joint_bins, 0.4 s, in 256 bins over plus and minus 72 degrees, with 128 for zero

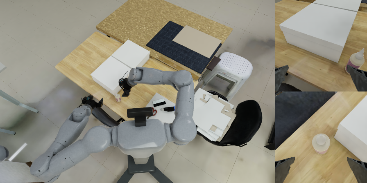R joints 1 -73 -23 -81 67 32 30, 417 114 141, 0 50 -87, 100 1 1, 75. L joints 161 -28 -131 -132 -64 18 5, 358 297 178, 78 -23 -58, -28 -96 1, 83. Camera -182 18 1267, 47 -2 -89, -7 -100 -2

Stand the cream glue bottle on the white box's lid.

123 123 127 134 127 126 126 229 128 128 128 128 128 128 128 255
